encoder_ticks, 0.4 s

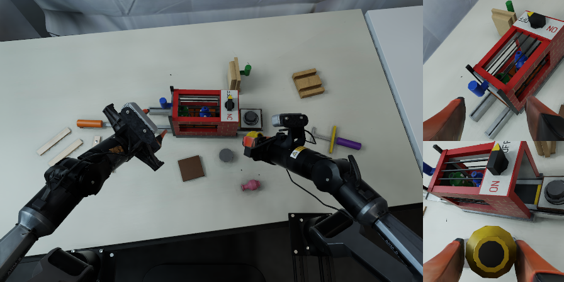R joints 22 56 -24 38 22 -4, 229 -155 180, 59 46 -66, 10 -86 -50, 38. L joints -27 71 -43 -21 15 46, 282 78 231, 61 -51 -60, -77 -55 -32, 50. Camera 6 -2 869, 32 -7 -94, -14 -99 2
2299,2682,1770,2485,2296,2003,38,1738,2852,1562,1810,2221,2571,50

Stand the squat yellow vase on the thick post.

2251,2904,1651,2320,2280,1929,26,1922,3047,1362,1602,2507,2903,51
